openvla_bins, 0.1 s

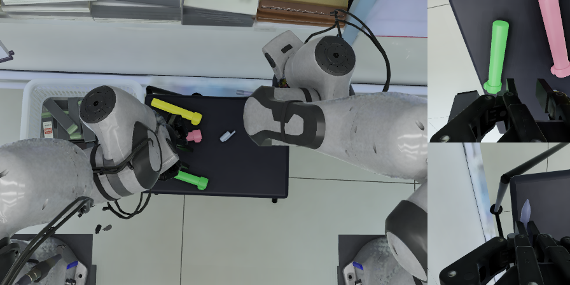R 125 -98 1385, -20 12 97, -17 97 -16, 8. L -61 29 1366, 37 26 89, 24 -95 18, 31. Camera 1145, -1 -19 -98

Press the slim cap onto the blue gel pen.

138 123 127 127 136 118 1 137 121 129 129 119 117 87
